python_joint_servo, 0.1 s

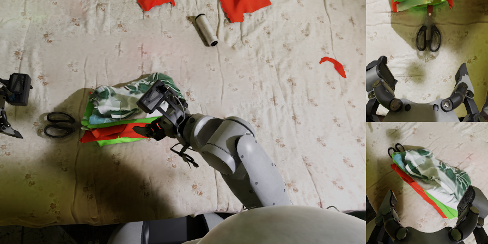R joints -79 -97 49 -104 -91 -10 59, 378 149 192, 51 61 -61, 77 -64 1, 121. L joints 24 -32 -6 -39 124 -51 72, 395 463 119, 2 -57 -82, -100 4 -4, 120. Camera 148 198 854, 28 -19 -94, -6 -98 18
right.servo_j([-1.385, -1.688, 0.859, -1.817, -1.596, -0.168, 1.022])
right.gripper.move(0.121)
left.servo_j([0.426, -0.565, -0.104, -0.680, 2.159, -0.894, 1.250])
left.gripper.move(0.120)

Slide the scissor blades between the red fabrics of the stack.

right.servo_j([-1.384, -1.688, 0.859, -1.817, -1.596, -0.168, 1.022])
right.gripper.move(0.120)
left.servo_j([0.424, -0.565, -0.101, -0.673, 2.164, -0.896, 1.246])
